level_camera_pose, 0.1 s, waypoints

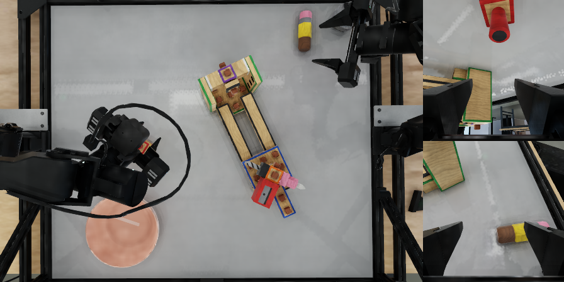R 246 619 229, -75 63 17, 19 -4 98, 76. L -145 608 22, 40 80 45, -74 -1 68, 48. Camera 716, -1 100 1, 100 1 0
R562655307425563517519496598076 L464652256540580545426499568048

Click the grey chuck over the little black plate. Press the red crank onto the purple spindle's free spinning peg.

R570655311430564531536494593078 L457649249533583544421498562047
